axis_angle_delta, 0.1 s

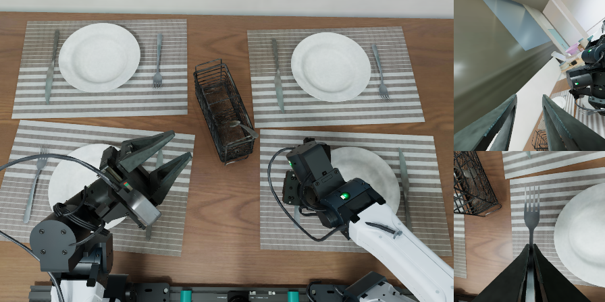R 242 -122 102, 39 9 -92, -7 -99 -13, 6. L 214 114 389, 51 -81 30, -51 -56 -65, 39. Camera 28 50 907, 34 -2 -94, 1 -100 2

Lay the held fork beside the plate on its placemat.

right position: -0.4 -0.9 -1.5; rotation: -0.86 -0.51 -0.02 5.4; gripper: 0.0
left position: 0.0 0.8 2.0; rotation: -0.43 -0.45 0.78 2.7; gripper: 3.9
